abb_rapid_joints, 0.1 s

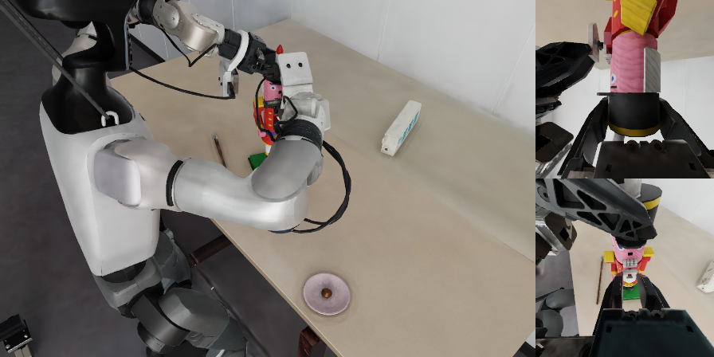R joints -82 -73 62 -9 82 29 27, 319 -25 198, 29 81 -52, 94 -34 -1, 19. L joints -119 62 -89 -25 43 -12 -53, 352 22 249, 81 -28 -51, 32 95 0, 54. Camera -66 -547 624, 40 61 -69, 83 -56 0
T_ROB_R: MoveAbsJ [-82.1,-73.3,61.7,-9.5,82.3,28.7,26.8], vmax, fine, tool0;
T_ROB_R: g_MoveTo 18.9;
T_ROB_L: MoveAbsJ [-118.9,62.0,-89.0,-24.6,42.8,-12.4,-53.3], vmax, fine, tool0;
T_ROB_L: g_MoveTo 53.9;

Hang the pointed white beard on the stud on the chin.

T_ROB_R: MoveAbsJ [-82.2,-72.4,61.9,-8.8,82.1,28.8,26.8], vmax, fine, tool0;
T_ROB_R: g_MoveTo 7.2;
T_ROB_L: g_MoveTo 44.1;
